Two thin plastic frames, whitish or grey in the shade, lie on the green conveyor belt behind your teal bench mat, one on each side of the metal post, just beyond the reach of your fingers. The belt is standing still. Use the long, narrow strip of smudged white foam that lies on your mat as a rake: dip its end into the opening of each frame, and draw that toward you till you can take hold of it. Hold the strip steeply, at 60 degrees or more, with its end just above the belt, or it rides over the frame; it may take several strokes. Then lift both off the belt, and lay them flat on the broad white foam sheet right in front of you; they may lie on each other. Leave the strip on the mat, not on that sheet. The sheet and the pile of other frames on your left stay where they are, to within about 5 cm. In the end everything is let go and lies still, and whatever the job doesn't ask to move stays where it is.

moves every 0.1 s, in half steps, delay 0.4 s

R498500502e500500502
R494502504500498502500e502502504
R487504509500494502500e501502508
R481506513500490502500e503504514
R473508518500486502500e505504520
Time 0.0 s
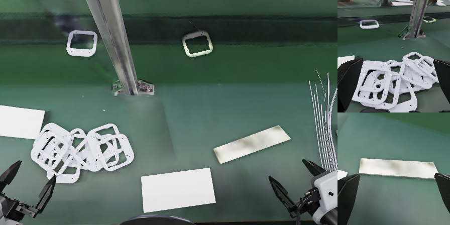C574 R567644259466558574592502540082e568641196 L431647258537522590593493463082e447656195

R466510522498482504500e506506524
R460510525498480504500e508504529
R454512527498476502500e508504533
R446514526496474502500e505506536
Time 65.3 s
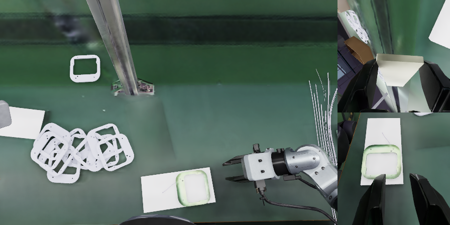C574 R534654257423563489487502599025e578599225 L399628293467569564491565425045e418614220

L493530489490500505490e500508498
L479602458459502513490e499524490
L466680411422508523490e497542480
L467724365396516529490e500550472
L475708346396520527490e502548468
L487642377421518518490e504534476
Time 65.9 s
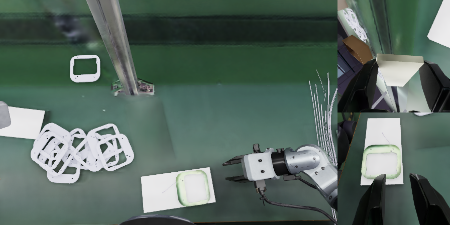C574 R534654257423563489487502599025e578599225 L397631292465571561491562422045e418615219

L496568436457512509490e503516490
L500524476482506505490
L503508490494502502490
L502506494
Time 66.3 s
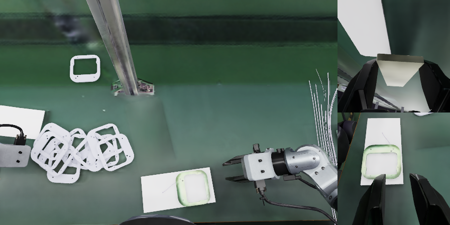C574 R534654257423563489487502599025e578599225 L392666270457588519479511403045e418623215

L502504496
L504502500
L504502498
L502502498
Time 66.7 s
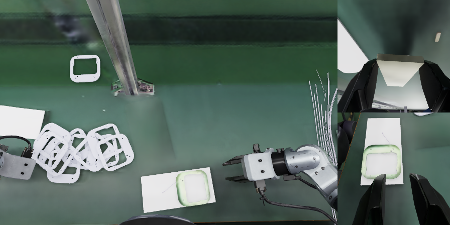C574 R534654257423563489487502599025e578599225 L391671264455589510476498403045e418625214

hold
hold
hold
L500506500
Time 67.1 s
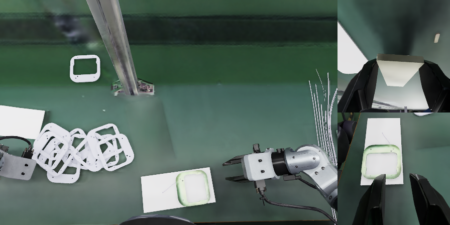C574 R534654257423563489487502599025e578599225 L391671264455589510475498403045e418625213

L500510500
L500512498
L498508498
L498508500
L498510500
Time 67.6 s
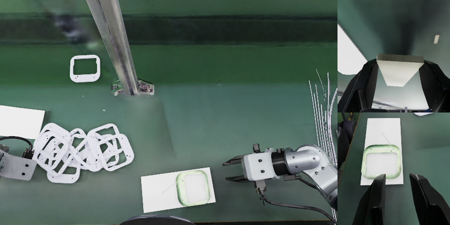C574 R534654257423563489487502599025e578599225 L392672265455589510475498403045e418625213

L498512500e500492502
L498510498e498490502
L500512496
L504512498
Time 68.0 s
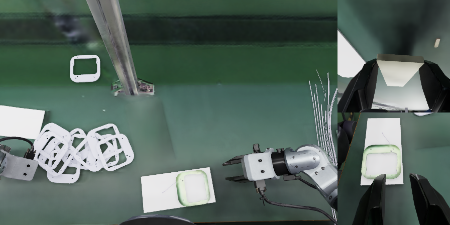C574 R534654257423563489487502599025e578599225 L392673265455589510475498403045e418625214

L502514500
L500512498
L502514498
L502514498
